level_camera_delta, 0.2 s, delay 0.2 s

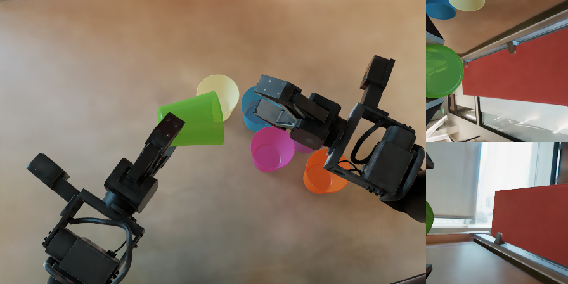R 57 616 244, -88 4 48, 8 100 6, 99. L -57 621 189, 54 6 84, 11 -99 0, 60. Camera 869, 0 96 27, 100 0 0

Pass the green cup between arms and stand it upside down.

R502537528530484456499 L475537478501514554489
